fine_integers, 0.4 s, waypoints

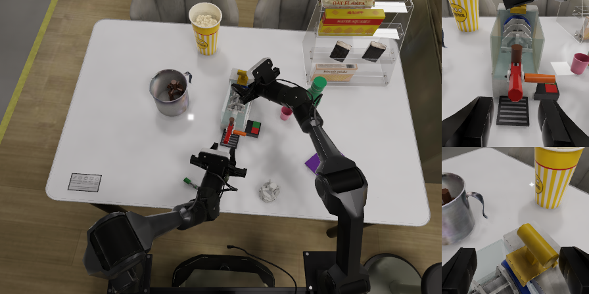R 577 -13 176, 60 66 -45, 74 -68 0, 66. L 347 42 145, 92 -19 -35, -21 -98 0, 35. Camera 13 40 978, 38 1 -92, 6 -100 1
57659,-1253,17630,-21686,-9513,-13318,6641,34669,4201,14530,24716,-2590,17222,3504

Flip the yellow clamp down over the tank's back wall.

57737,-1440,17764,-21677,-9531,-13246,6628,34681,4203,14538,24708,-2611,17231,3422
